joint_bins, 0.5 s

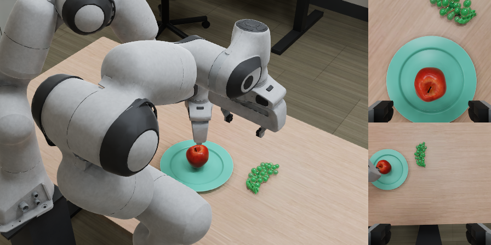R joints 1 -39 0 -158 -1 121 45, 334 -246 414, 2 0 -100, 2 -100 0, 78. L joints -28 27 0 -129 0 156 67, 477 1 157, 0 0 -100, -77 -64 0, 78. Camera -532 -757 1274, 59 48 -65, 63 -78 0

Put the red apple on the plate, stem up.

128 128 128 128 128 128 128 255 128 128 128 128 128 128 128 255
